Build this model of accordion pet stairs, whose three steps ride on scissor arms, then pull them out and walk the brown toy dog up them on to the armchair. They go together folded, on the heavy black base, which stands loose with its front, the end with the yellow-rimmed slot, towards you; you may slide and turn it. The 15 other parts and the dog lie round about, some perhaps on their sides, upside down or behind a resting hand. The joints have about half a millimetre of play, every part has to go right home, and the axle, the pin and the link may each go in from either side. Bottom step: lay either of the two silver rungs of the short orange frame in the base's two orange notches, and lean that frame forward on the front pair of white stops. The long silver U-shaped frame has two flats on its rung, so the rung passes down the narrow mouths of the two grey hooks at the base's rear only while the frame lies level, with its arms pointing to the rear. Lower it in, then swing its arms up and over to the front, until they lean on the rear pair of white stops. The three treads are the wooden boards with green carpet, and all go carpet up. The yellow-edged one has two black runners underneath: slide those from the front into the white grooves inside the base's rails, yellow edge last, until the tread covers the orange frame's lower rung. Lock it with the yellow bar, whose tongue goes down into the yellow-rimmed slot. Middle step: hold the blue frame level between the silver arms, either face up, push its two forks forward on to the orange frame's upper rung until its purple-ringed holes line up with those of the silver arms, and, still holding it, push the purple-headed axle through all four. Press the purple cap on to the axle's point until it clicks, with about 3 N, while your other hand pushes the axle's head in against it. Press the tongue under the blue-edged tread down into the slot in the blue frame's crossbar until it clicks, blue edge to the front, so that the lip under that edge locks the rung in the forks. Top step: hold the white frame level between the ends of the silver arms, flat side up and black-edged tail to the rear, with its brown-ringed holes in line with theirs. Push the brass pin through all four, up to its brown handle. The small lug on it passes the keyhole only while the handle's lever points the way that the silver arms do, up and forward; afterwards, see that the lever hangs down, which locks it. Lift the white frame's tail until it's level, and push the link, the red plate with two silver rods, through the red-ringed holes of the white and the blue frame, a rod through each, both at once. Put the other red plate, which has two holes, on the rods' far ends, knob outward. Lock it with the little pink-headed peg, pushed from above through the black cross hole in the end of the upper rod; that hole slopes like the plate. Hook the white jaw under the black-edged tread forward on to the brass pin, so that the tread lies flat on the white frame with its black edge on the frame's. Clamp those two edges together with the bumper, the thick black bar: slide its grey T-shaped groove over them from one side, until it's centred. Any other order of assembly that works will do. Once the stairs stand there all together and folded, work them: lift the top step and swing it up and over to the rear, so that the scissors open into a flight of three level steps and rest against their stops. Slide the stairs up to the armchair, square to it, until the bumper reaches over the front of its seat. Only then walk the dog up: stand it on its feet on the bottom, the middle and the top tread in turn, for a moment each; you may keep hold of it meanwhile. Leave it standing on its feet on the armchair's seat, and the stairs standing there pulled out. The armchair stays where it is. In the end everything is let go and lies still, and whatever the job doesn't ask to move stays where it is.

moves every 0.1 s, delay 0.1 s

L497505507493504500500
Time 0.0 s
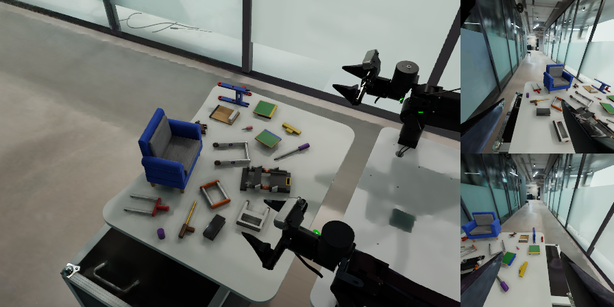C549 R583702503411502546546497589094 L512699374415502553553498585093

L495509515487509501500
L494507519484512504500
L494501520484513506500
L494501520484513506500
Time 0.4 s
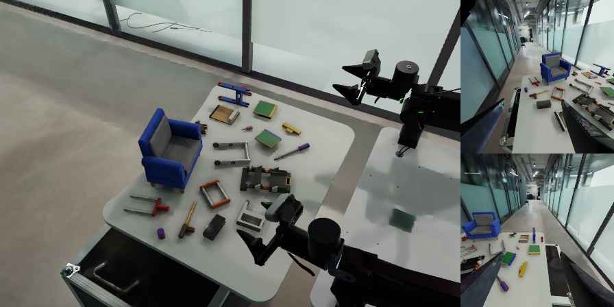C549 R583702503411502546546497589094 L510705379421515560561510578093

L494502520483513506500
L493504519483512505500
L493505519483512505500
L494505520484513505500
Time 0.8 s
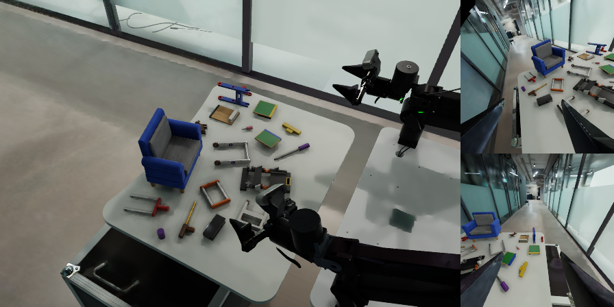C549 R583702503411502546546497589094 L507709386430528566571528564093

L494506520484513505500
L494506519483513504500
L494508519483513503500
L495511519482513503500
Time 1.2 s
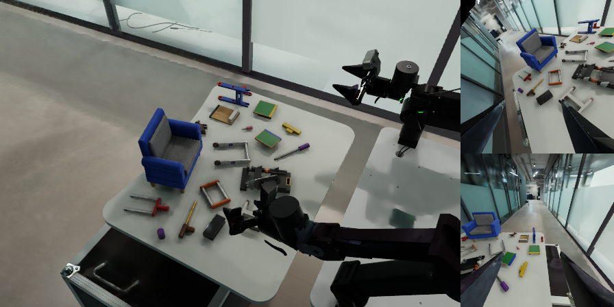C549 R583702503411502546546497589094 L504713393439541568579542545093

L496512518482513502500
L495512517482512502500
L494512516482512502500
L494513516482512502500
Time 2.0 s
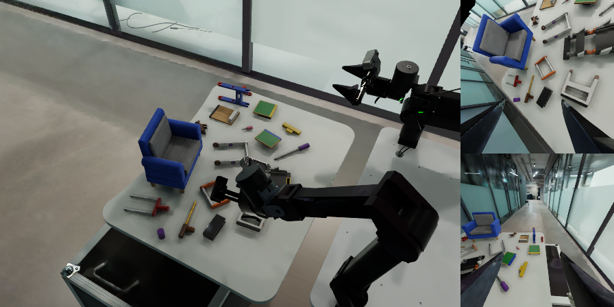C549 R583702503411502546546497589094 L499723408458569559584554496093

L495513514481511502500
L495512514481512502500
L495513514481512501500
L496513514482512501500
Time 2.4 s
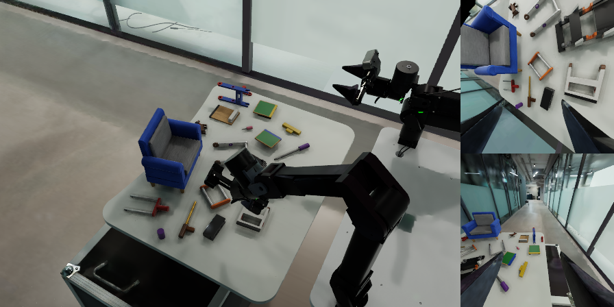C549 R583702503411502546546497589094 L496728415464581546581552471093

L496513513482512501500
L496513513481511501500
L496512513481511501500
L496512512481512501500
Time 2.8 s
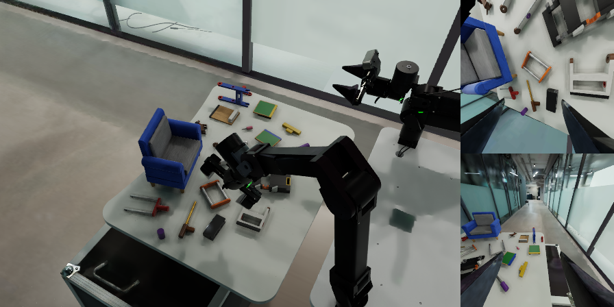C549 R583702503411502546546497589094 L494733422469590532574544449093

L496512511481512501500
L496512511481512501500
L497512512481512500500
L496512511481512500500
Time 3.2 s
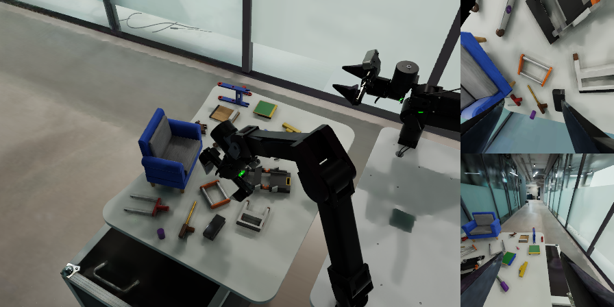C549 R583702503411502546546497589094 L491739428471595515565531430093

L496512510480512501500
L496512509480511501500
L497511507482511500500
L499507502487508500500
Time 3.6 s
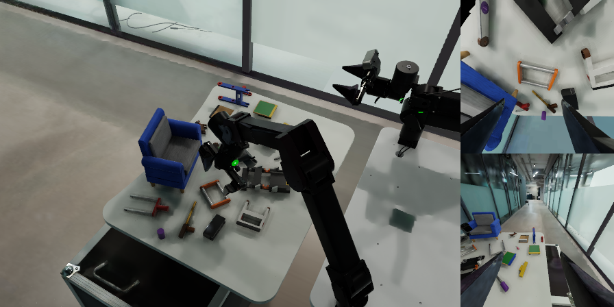C549 R583702503411502546546497589094 L489744434471596498553514416093

L499506499491505500500
L498506499493503500500
L498507499494503500500
L499506498495503500500
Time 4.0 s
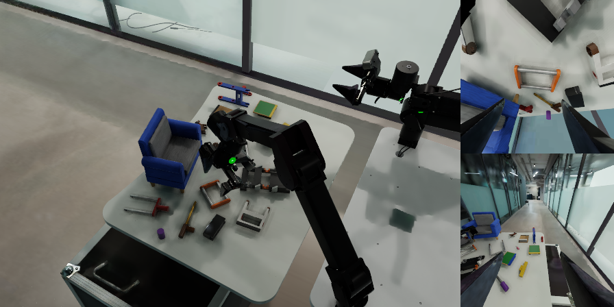C549 R583702503411502546546497589094 L488748435470595490548506412093

L499505499496503500500
L499504500496502500500
L499505500495502500500
L500503499496502500500
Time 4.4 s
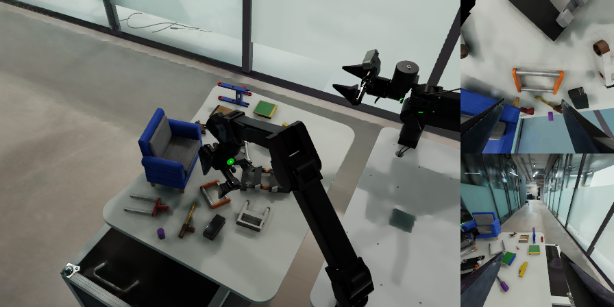C549 R583702503411502546546497589094 L487751436470594487546503411093

L502501498497502499500
L502498498
L502498498
L502499497
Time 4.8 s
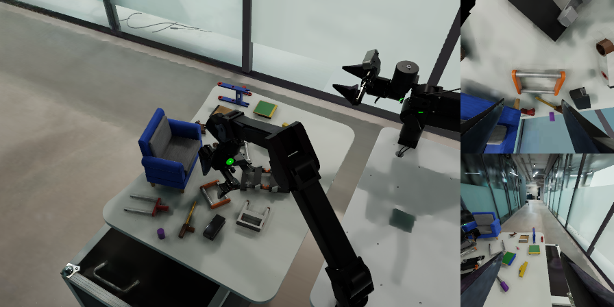C549 R583702503411502546546497589094 L486752436470594486545501411093

L502499497
L501499498
hold
hold
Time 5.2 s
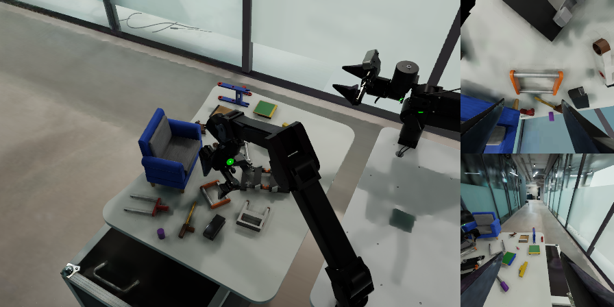C549 R583702503411502546546497589094 L487752436470594485544500410093

hold
hold
L499506498
L498512496499500500500
L497514495
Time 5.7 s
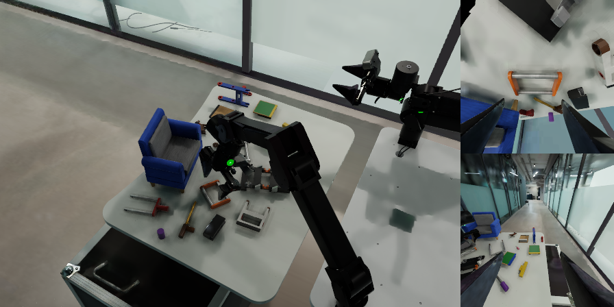C549 R583702503411502546546497589094 L487753435470594484544499410093

L496513495
L497509497
L497508499
L496508499
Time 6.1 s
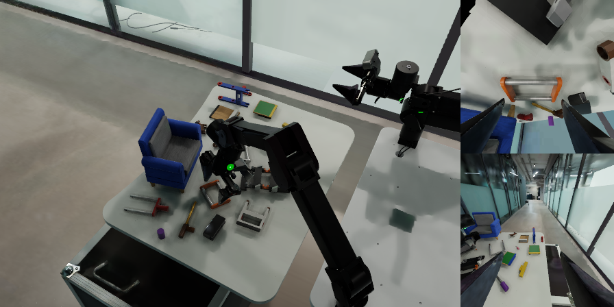C549 R583702503411502546546497589094 L487756434470594484543499410093

L496509498
L496509498
L497509498
L497509498
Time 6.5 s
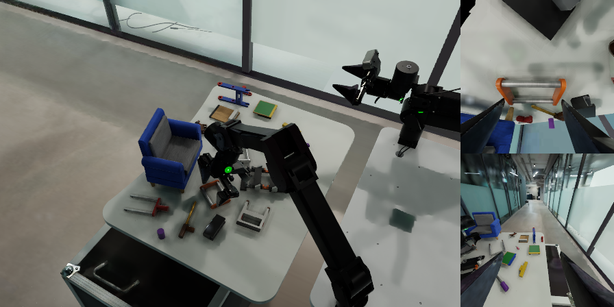C549 R583702503411502546546497589094 L485759433470594484544499410093

L498506498
L498504499
L499503499
L499502499
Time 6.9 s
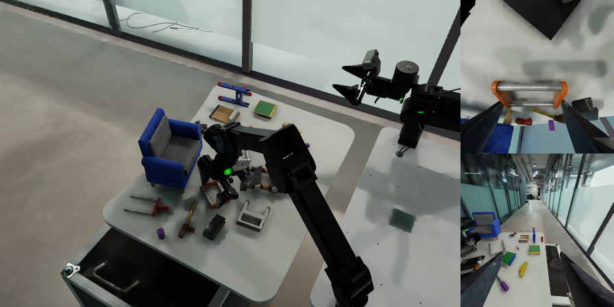C549 R583702503411502546546497589094 L485760433470594484544499410093

L499502499500500500460
L499502499500500500460
L499502500500500500460
L499502500500500500460
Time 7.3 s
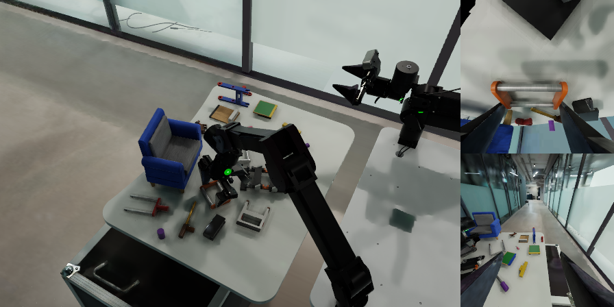C549 R583702503411502546546497589094 L485760433470594484544499410085

L499501500500500500460
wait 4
R495502495501493496500 L507488502501502498490
R490505491501487492500 L514475504502505495490
R490499489502488495500 L514476503501504495490
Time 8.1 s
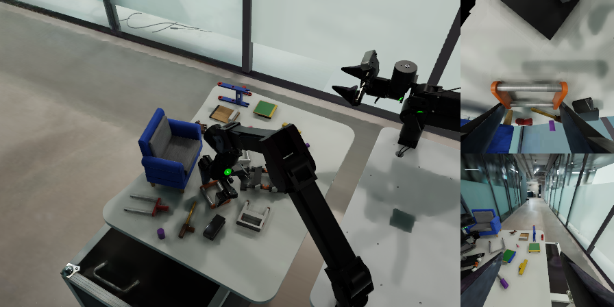C549 R583705503410507543543496590094 L486759433471595484543498410085

R489495488503486496500 L520479506503508493490
R488496488503484494500 L528485507505512489490
R486498486503481493500 L534486509506514486490
R485498485504480493500 L534486511507514485490
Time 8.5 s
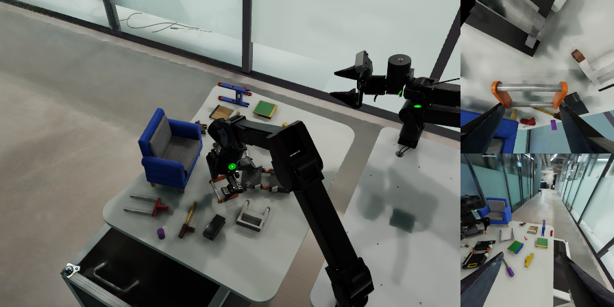C549 R579707499405517527526493596094 L494754435480597491533498406085

R485498485504480493500 L535488510506514485490
R485498486504480493500 L536488509506515485490
R486499486504480493500 L537487510506515485490
R487501486504481492500 L537487510506515485490
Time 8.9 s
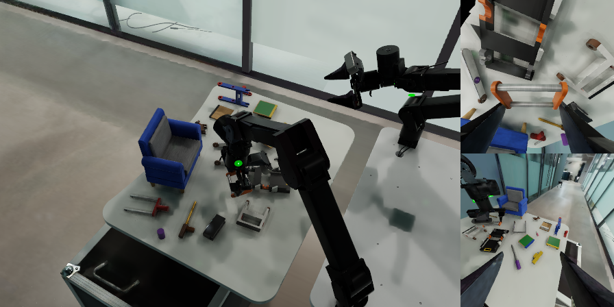C549 R574708495404528504501490599094 L506751439497600500516501401085

R487503485503481491500 L537487509506515485490
R487504485502480491500 L537487508507514485490
R488504484502480491500 L538488508507514484490
R489504484502480491500 L538488509507515484490
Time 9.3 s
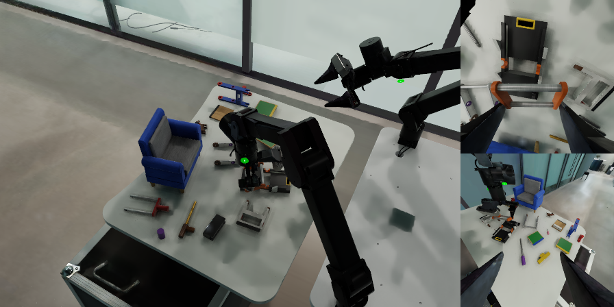C549 R569711491410541483477490597094 L518748442515599506499506400085

R490504485501481492500 L535495508505513487490
R492503486501483493500 L529503507504509489490
R494502487500486495500 L523506505503506491490
R493502487500486495500 L514502502502503494490
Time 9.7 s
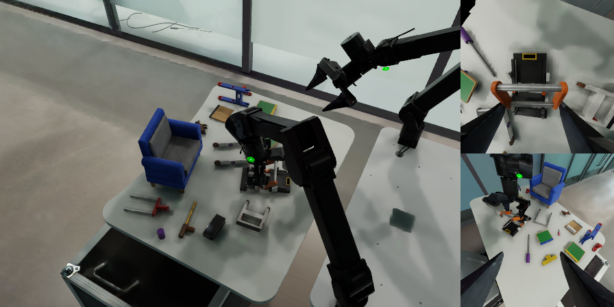C549 R565713487421551467457492590094 L529749444529595509487513402085

R493502487500486494500 L508497502502502497490
R494501488500487495500 L506496502502501497490
R498499491499491497500 L506496501
R498498492499492498500 L506495501
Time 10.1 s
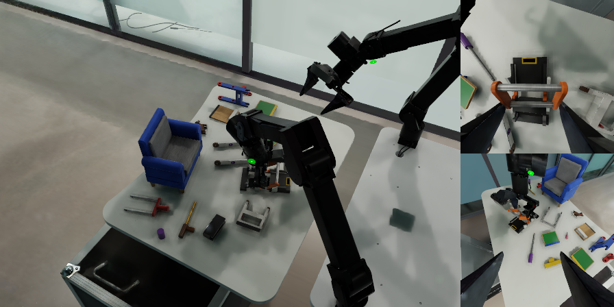C549 R562714484431558457444495583094 L530750445531595509485514402085

R496498491499491497500 L506495500
R496499490498490497500 L505496500
R497500490498490496500 L503496500
R497499491498492497500 L502496500
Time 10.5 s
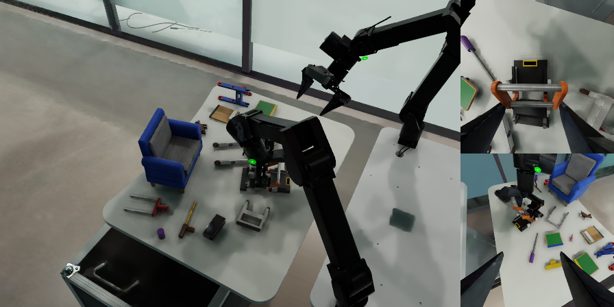C549 R560715483438562451436497577094 L531749445533594509485515402085

R499497493498495499500 L501497501
R501496495498497500500
R501496496
R500496496
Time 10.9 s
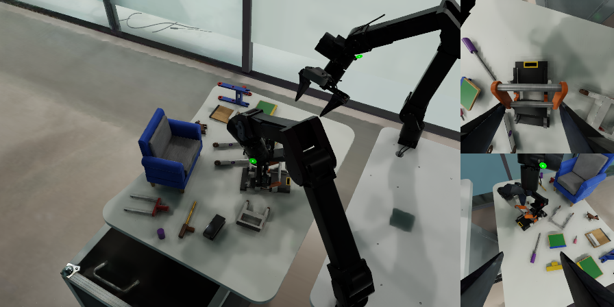C549 R560716482442563448433499574094 L532749445533594510485515402085

R500496496
R500496497
R500498497
hold
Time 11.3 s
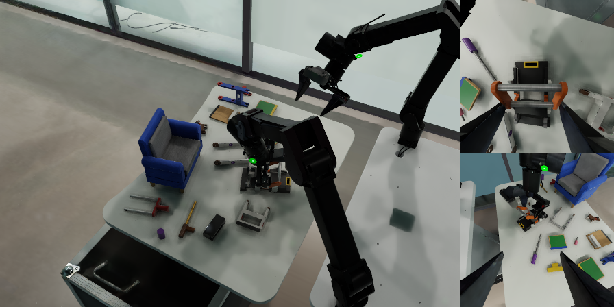C549 R560715481443562446432500573094 L532748445533594510485516402085

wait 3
L501500501
L502501502500499500490
L502503502
L501505501
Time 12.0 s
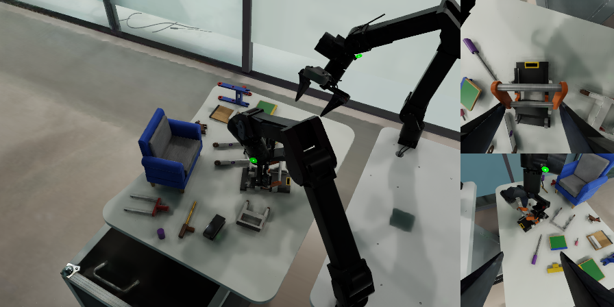C549 R560715481443562446431500573094 L532748445533594510485516402085

L500508500
L500509499
L500509500
L500510500
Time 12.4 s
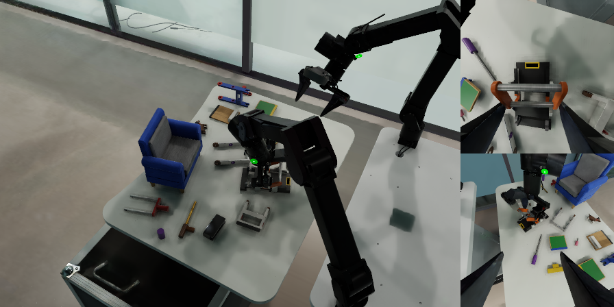C549 R560715481443562446431500573094 L532750446533594511485516402085

L499508499
L500507499
L500505501
L500505502
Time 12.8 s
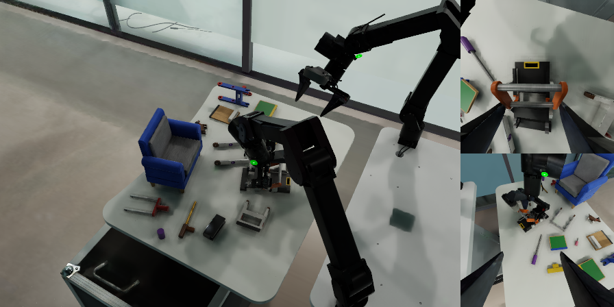C549 R560715481443562446431500573094 L532751446533594511485516402085

L501504504
L501503504
L501503503
L501504504
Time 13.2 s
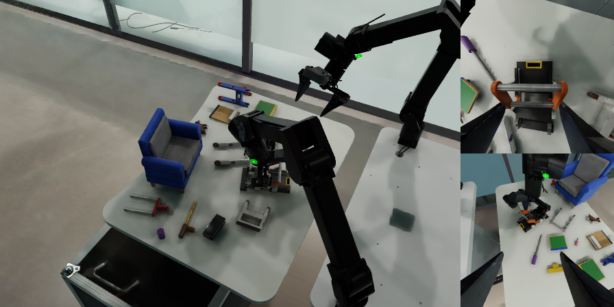C549 R560715481443562446431500573094 L532751447533594511486516402085

L501503503
L501503503
L500503503499500501490
L500503503497500501490
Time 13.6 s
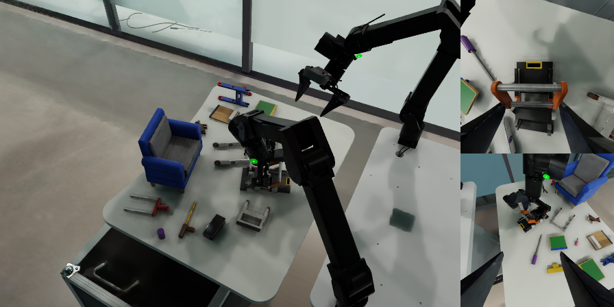C549 R560715481443562446431500573094 L532751447533594509486515402084

L500504503495500501490
L500505502494500501490
L500506501493500501490
L500506500492500502490
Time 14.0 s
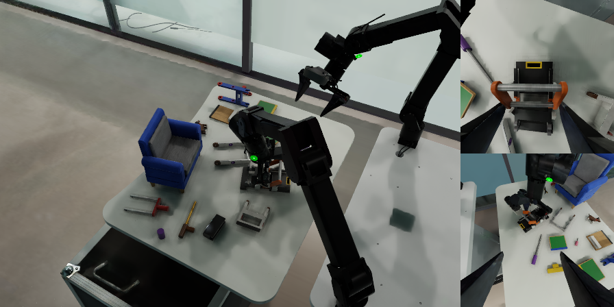C549 R560715481443562446431500573094 L532752448533594503486509401084

L500507499493500502490
L500508498493499502490
L499508497495499501490
L499508496
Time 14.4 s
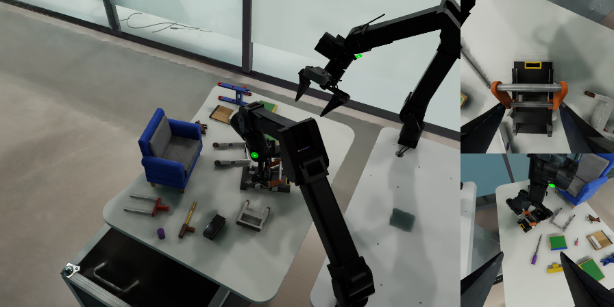C549 R560715481443562446431500573094 L533753448532595496486501401084

L498506497
L498505497
L498505497
L499505497
L498505497
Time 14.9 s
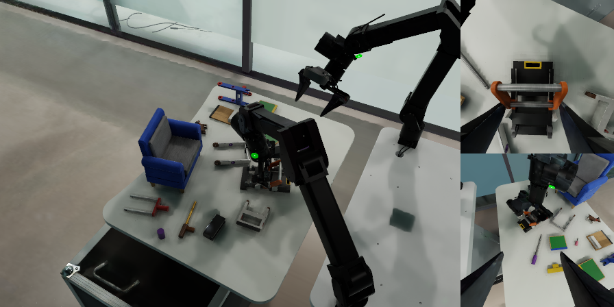C549 R560715481443562446431500573094 L533754448532595496486500401084

L499504498
L499502498
L499501498
L499501498
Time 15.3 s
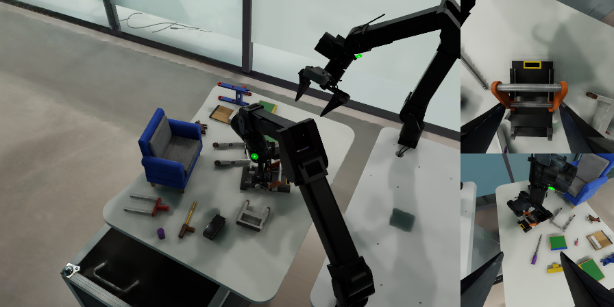C549 R560715481443562446431500573094 L532755448531595495486500401084

L499501498
L499501498
L499501498
L499501498
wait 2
L500500499500500500514
L500500499500500500510
L500500499500500500508
L500498502
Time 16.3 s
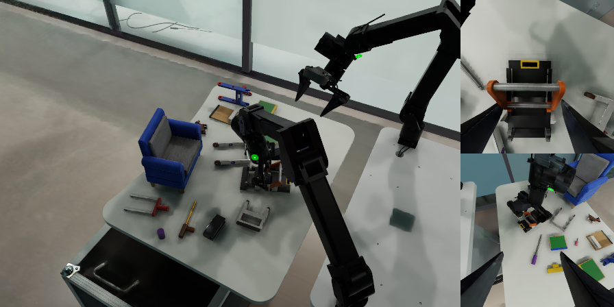C549 R560715481443562446431500573094 L532756447531595494486498401093

L501498503
L501498503
L501499502
L501498502
L501498502
L500498502
L500499502
L500499502
L500499502
